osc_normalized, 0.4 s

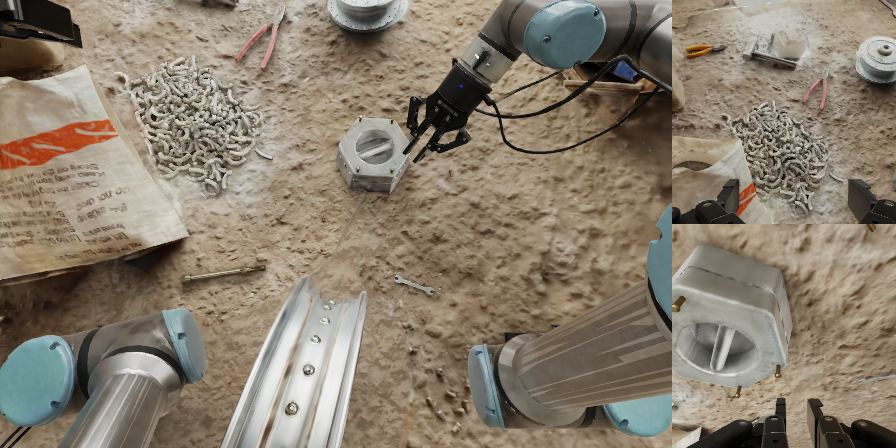R 408 -145 152, -49 48 -73, -68 -73 -2, 21. L 382 343 450, 51 0 -86, 1 -100 1, 88. Camera 72 3 770, 29 0 -96, 2 -100 0

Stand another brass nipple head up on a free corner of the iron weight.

[0.118, -0.442, -0.448, -0.044, 0.026, 0.691, 0.53, 0.000, 0.000, 0.000, 0.000, 0.000, 0.000, -1.00]
